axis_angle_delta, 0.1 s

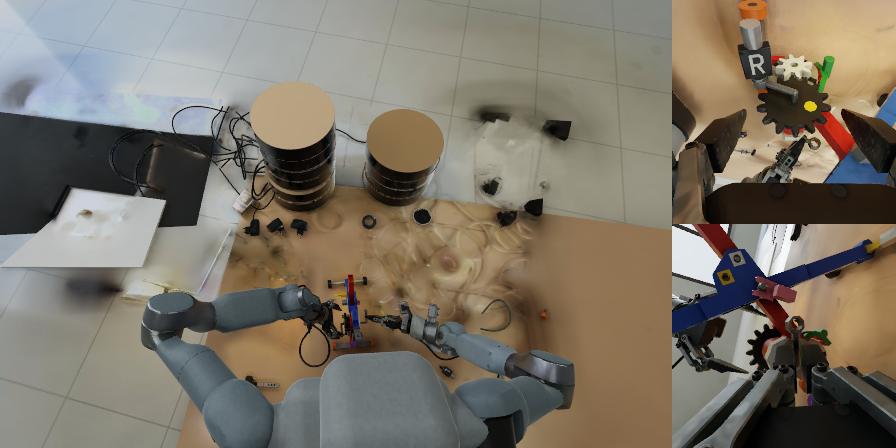R 301 -69 126, 31 91 -29, 27 -38 -89, 7. L 283 26 143, -10 -51 -86, 99 4 -14, 86. Camera 66 52 1517, 40 -2 -92, -5 -100 0

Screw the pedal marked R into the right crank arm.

right position: 0.0 0.0 0.0; rotation: 0.63 0.74 -0.23 0.1; gripper: 0.0
left position: 0.2 0.0 -0.4; rotation: 0.83 -0.35 0.43 0.4; gripper: 8.7
